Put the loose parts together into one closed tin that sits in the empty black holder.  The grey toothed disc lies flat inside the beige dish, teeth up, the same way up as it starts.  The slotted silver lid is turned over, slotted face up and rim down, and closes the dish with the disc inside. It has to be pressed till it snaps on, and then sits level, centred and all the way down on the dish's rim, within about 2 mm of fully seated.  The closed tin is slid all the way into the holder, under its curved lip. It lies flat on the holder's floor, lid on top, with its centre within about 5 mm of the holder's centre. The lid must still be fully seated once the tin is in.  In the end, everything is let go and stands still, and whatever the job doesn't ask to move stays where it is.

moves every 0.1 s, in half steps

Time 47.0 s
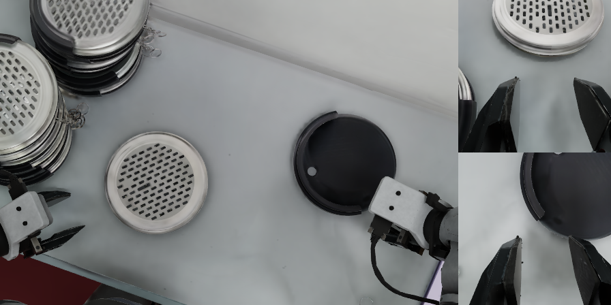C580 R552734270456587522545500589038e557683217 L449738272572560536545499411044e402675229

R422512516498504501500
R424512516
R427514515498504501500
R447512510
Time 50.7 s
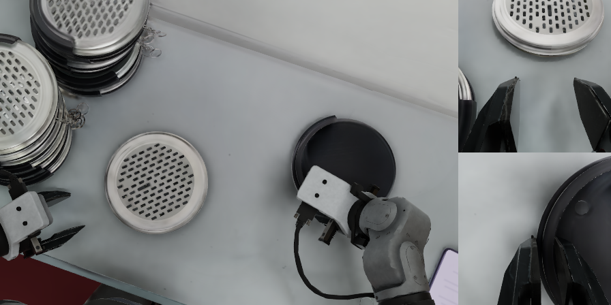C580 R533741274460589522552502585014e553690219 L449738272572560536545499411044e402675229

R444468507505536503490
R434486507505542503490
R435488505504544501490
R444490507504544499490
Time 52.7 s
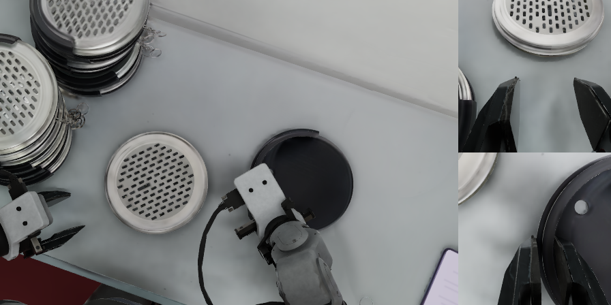C580 R513743275476587544587499550014e537706219 L449738272572560536545499411044e402675229

R497508490494498500490
R497508490
R497508490
R497508490
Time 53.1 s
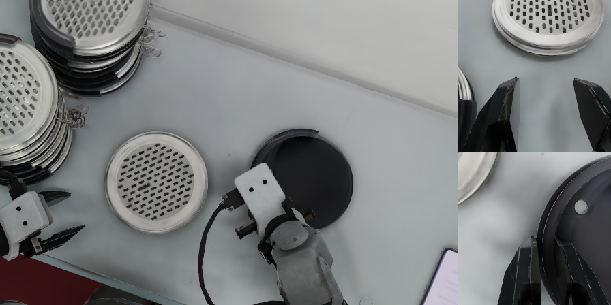C580 R513743275475587543587500550014e538706219 L449738272572560536545499411044e402675229

R497508490
R497508490
R497508490
R497508490
R497506490496498501515
R497504490496498499515
R496494491496498501513
R491472506
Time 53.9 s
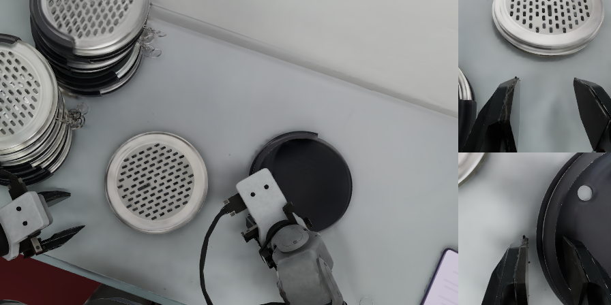C580 R514745272477589539587501549028e538705219 L449738272572560536545499411044e402675229

R488448516507492504500
R483430521510486506500
R471446530511474510493 L506500500498500507500
R459472533512464515493 L511500501493498514500
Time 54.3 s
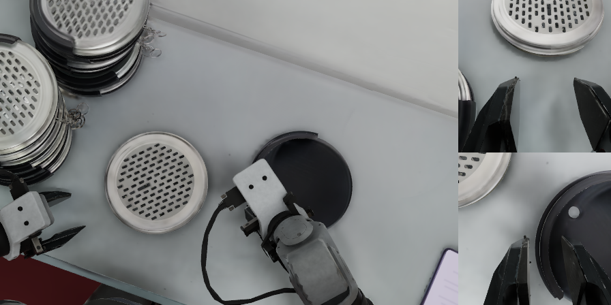C580 R512737275471587539582501557024e542700224 L450739272571562534544500410044e402675230

R451492542513458519490e534450526 L517500502491498519500
R450494544515456519494e522456527 L518500506489498520500
R450494544515454519492 L518500506489498520500
R452494544515454517494 L518500504489496520500
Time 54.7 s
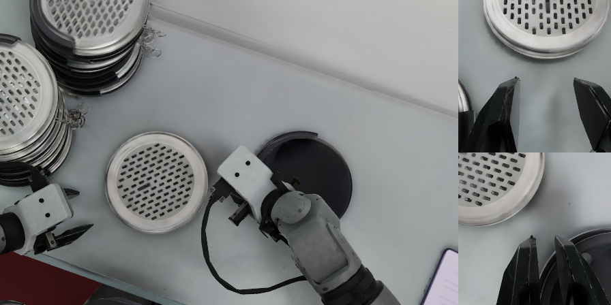C580 R505738281453582534565506576013e546694228 L452739273562572531544500410044e402670236

R461492549518456514493 L517500502489496520505
R459490550519456516500 L517500502489496520505
R459490548519456516492 L517500502489496521505
R463488549518456514495 L517500502489496520500
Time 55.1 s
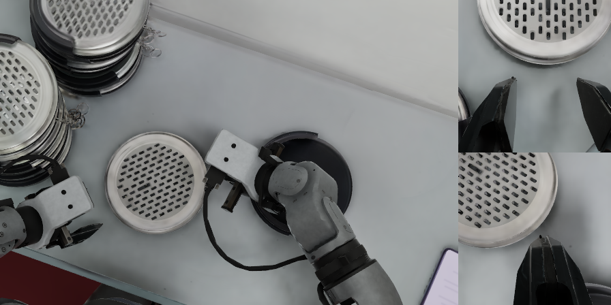C580 R499739287440575527547505588000e543692234 L455739273554580527545500411049e402668242

R477494537515472509500 L512506499493498512500
R492498523512486505500 L506510498495498505500
R499508511509494502500 L501520496
R494514508507496502500 L499524498
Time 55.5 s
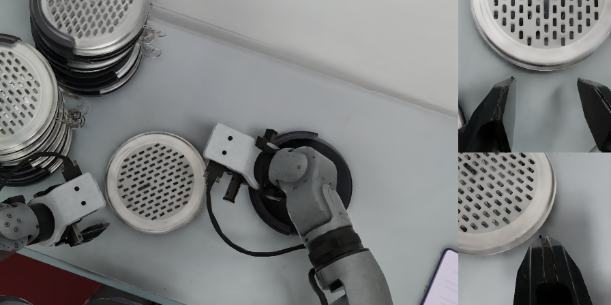C580 R496742291435572523536503593000e538693237 L457740274550583525545500411050e404669247

R492516508505496503500 L498524499
R494510510505498503500 L497520495
R494504508506498500500 L497518497
R494502508506498500500 L500514500
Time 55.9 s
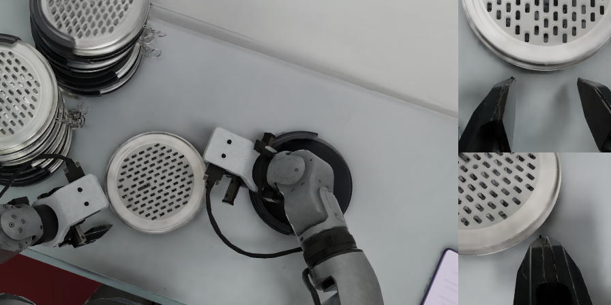C580 R496746290435572523536503593000e536694237 L457743273550583525546499411050e404672248

R492500508507496502500 L498514501
R492500508505496503500 L498514501
R492502508505498503500 L498514501
R491500506 L498512501
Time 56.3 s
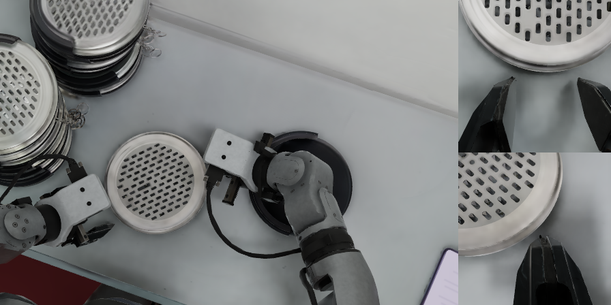C580 R496747291434571523536503593000e535695237 L458745273549583525546499411050e404674248

R493500506 L498508501
R495500503 L499504502
R495500503
R495500503
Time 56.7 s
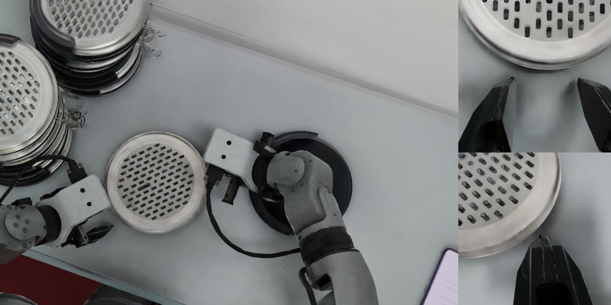C580 R496747291434571524535502594000e535695237 L457746273549584525546499411050e404675248

R495500503
R495500503
R495500503
R495500503
R495500503
R495500503
R495500503
R495500503
R495500503
R494500502 L505500503
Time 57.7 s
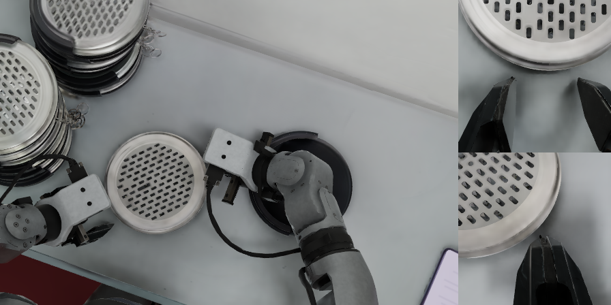C580 R496747291433571524535502594000e535695237 L457746274549584525546500411050e404675248

R492502502 L510500508
R485500500 L517502508
R478502495 L518502504
R468496490 L518498504
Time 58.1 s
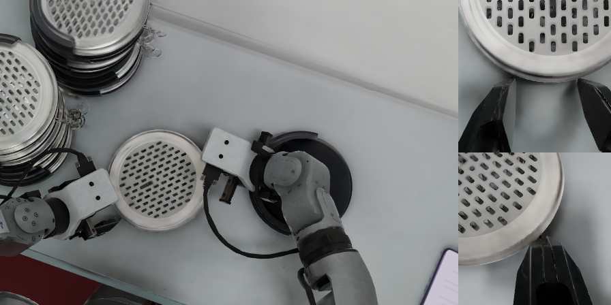C580 R495747291435571526537500593000e535695237 L460746276549584525545501411050e405678249

R461494485 L518490506
R463494485 L518486506
R465494486499492504500 L518486506
R467494486500490506500 L518486506502500493500
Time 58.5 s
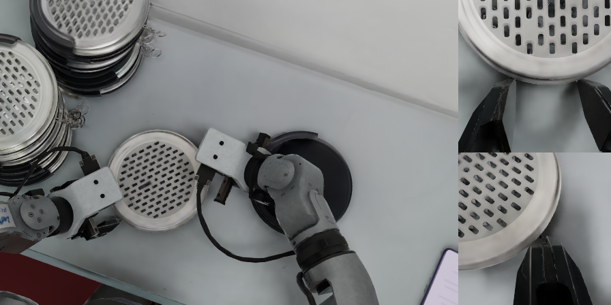C580 R495747292438573528540499592000e536695237 L460747275546586523545499411051e406679250

R467494486498490507500 L517486508504500493500
R467488486498490507500 L517480508504500493500
R467482486498490507500 L517474510504500493500
R469472485498488507500 L517464510504500493500
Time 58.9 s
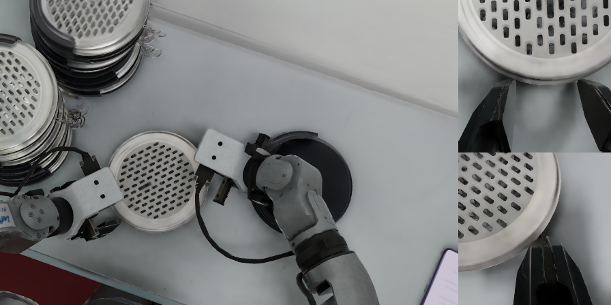C580 R495747291439574529540498591000e536695236 L460746275546586522545499411051e406678250

R469464485498488509500 L516460512506498492500
R466450490501488510500 L516452512506498490500
R464436497503488512500 L518448514506500490500
R465428499505490511500 L521444515508500490500
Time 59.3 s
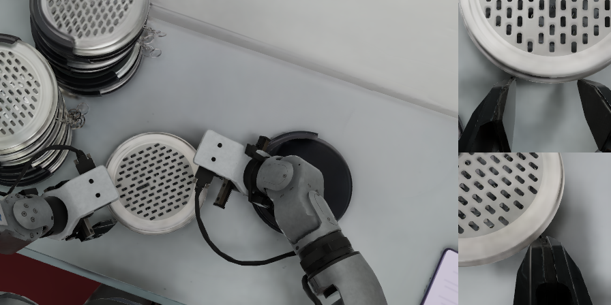C580 R495743289439575526540501592000e538694236 L459740274545587522546498411051e405672251

R467428500505490511500 L521442517508500492500
R467444498505490511500 L519454518508500492500
R465458501505490511500 L518468520508500492500
R464470497503488512500 L517480516508500492500
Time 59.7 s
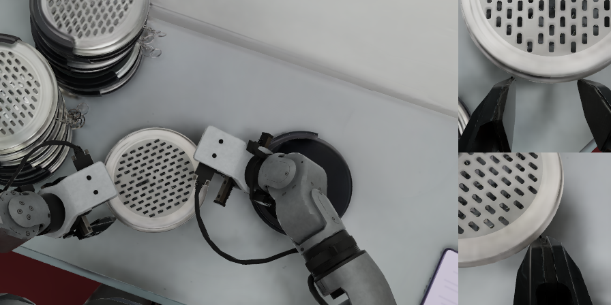C580 R495739290440575527541500591000e540692236 L460736275546586522546499411051e405669250

R462470498503488512500 L516484512506500492500
R462470496503488512500 L515486510506500492500
R462470496503488512500 L513486511504500493500
R460470496505486513500 L513488511504500493500
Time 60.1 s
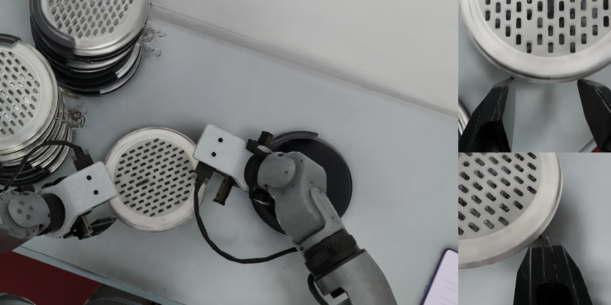C580 R495738290440575527541500591000e540692236 L460735275546586522545499411051e405669250

R464474495503486512500 L514488513506500492500
R465476495503488512500 L514488513507498494500
R467480492501488512500 L512488513507498494500
R467480492501488512500 L512488513507498494500
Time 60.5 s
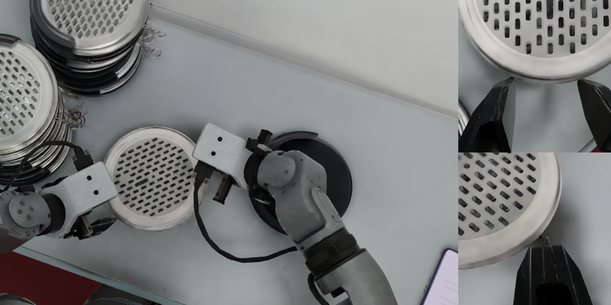C580 R495737291440575528541499591000e540691236 L460735275546586522545499411051e405669250

R467482492501488510500 L514488513506500492500
R466482490501488510500 L514488513506500492500
R466482490501490510500 L514488513506500492500
R467482492501490510500 L514488513506498492500
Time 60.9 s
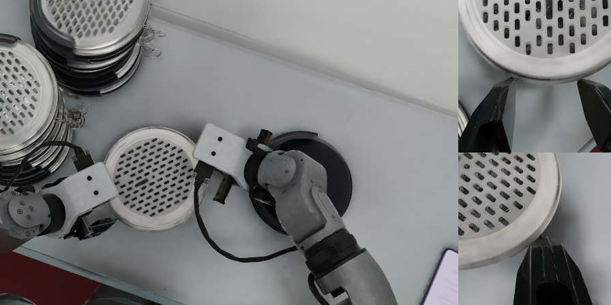C580 R495737291439575527540499591000e540691236 L460736275546586522545498411051e405669250

R467482492501490510500 L512488513507498494500
R467482492501488510500 L512486513507498494500
R467482492501488510500 L512486513507500494500
R466482490501488510500 L512486513507500494500
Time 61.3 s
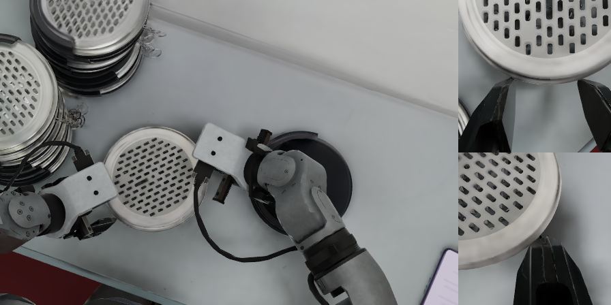C580 R495737291439575528540499591000e540691237 L460735275546586522545499411051e405669250

R466482490501488510500 L514488513506500492500
R468482490501488510500 L514488513506498492500
R496478485501498510500 L535486514504508493500
R525474479501506510500 L558484516504516493500
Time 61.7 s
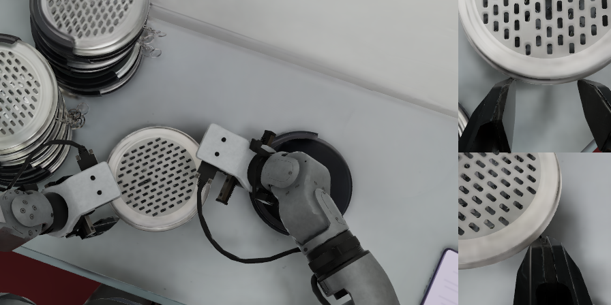C580 R498737290441575529543499590000e542691235 L463734276547586521541500409051e406669253

R524474479501508510500 L554486515504514493500
R516474475501506512500 L549500499497512495500
R515474471504508515500 L552510493491516498500
R527474476505510513500 L560504499496522501500
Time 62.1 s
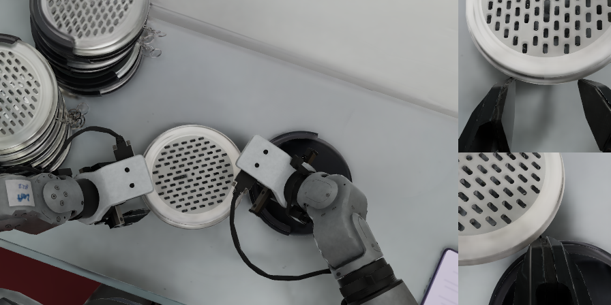C580 R511737286447576537556498583000e549691227 L474733278552583517530500405052e411676260

R522474475504510515500 L560506501496524501500
R527472478506512515500 L565506502498526501500
R526472483507512513500 L563502504500524500500
R527472487507512513500 L567500505500524500500
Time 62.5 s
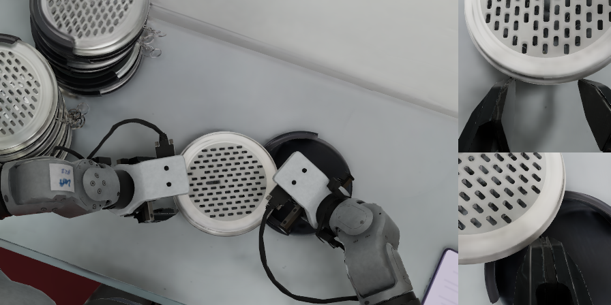C580 R521737282451576543566500576000e553690219 L484733278553584509517500401052e418686267

R532472487509514512500 L574500505499526498500
R532472489509514512500 L570498506499524496500
R533472491511516512500 L572498508499524496500
R538472494511518510500 L581496508499526496500
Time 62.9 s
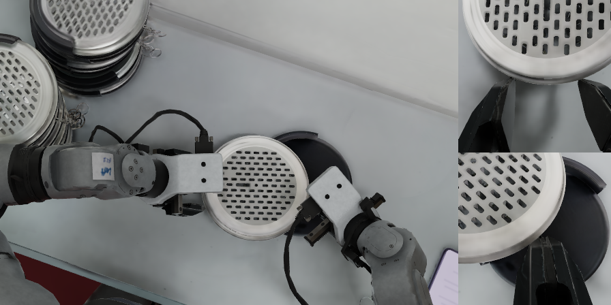C580 R533737277458576550577500564000e556688210 L495734279552585500501499400052e430689275

R534472495511516510500 L576494507501524496500
R534472497511516510500e500500469 L576494507501526496500
R542474495511518510500e500500467 L586492506500528494500
R541474498510516508500 L584490507502526493500
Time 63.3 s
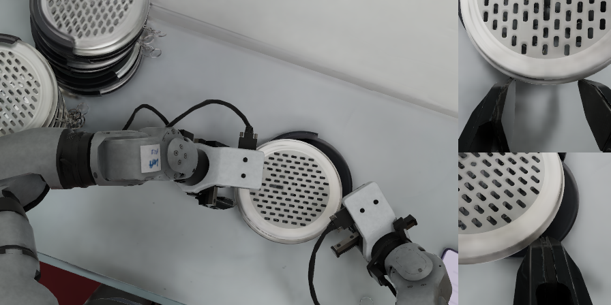C580 R544737273466575556586500551000e556687203 L507735281550586491487498401052e443689279

R543474499510516506500 L588488506502528491500
R547474496510518508500 L590488505502530491500
R543476499512516505500 L585486502502528491500
R536478505512510507500 L579488500502522491500
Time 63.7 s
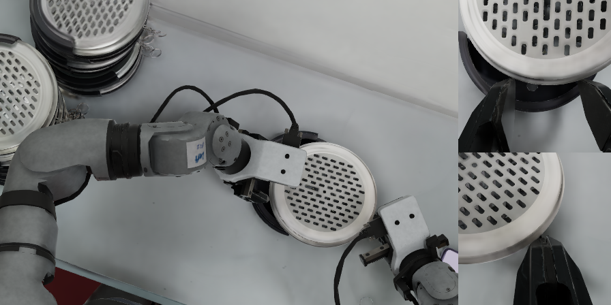C580 R555737269474575560592500539000e556686199 L519736282549586485473498404052e454687281

R536480509512506505500 L574488499502516491500
R527504509510502506500 L563504496502512491500
R511526512510498506500 L550518493502510491500
R499538511507494504500 L534526495502508491500
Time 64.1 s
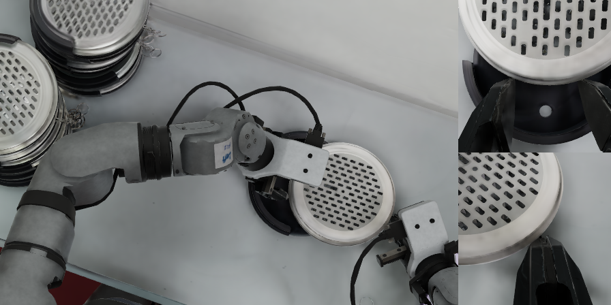C580 R560739269476574563594501535000e556687200 L525740283548586483470499405052e461687279

R492536508507492502500 L529526492500508492500
R488526511507492502500 L525518491500506492500
R487520512507492502500 L523514492500506494500e513520486
R485506512505492503500 L520502491500506494500
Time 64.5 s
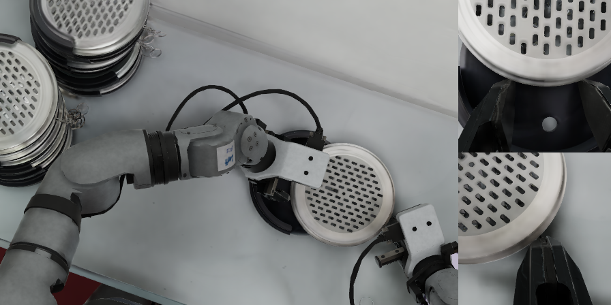C580 R562746269477573564594500535000e554691202 L526746283550585483468499405052e463691277

R484500508505492503500 L518494491500504494500
R488494501503492503500 L500494494
R497490495503494505500 L488494501
R503488495503494503500 L482492503
